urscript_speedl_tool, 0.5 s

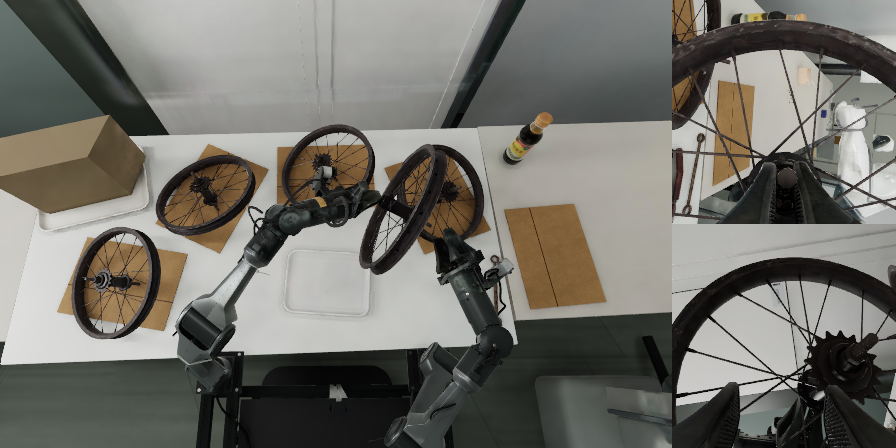R 241 779 254, -33 4 94, -16 98 -9, 44. L 96 802 360, 86 35 37, 34 -94 10, 9. Camera 1193, 1 94 35, 100 -1 0

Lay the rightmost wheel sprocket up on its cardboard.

speedl(in_tool([0.000, 0.000, 0.000, 0.00, 0.00, 0.00]), a=5) # right
rq_move(142) # right
speedl(in_tool([-0.003, 0.011, 0.000, -0.04, 0.00, -0.05]), a=5) # left
rq_move(255) # left
